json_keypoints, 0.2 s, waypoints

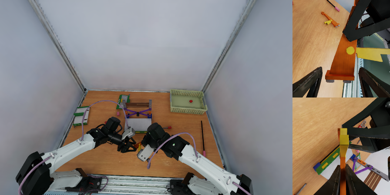R 188 -40 203, 27 59 -76, 30 70 65, 7. L 173 12 170, -17 -85 -50, -83 -15 54, 57. Camera -51 -64 895, 63 2 -77, 3 -100 0
{"right": {"points": [155.5, -110.8, 294.6, 184.4, -49.4, 194.7, 192.4, -30.8, 212.1]}, "left": {"points": [193.9, 114.3, 230.0, 141.4, 6.6, 190.8, 205.4, 18.0, 149.5]}}

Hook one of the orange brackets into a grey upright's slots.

{"right": {"points": [157.5, -112.2, 296.3, 186.7, -46.7, 199.6, 192.7, -33.0, 212.8]}, "left": {"points": [198.3, 141.3, 246.6, 145.7, 34.0, 206.3, 210.5, 45.5, 165.4]}}
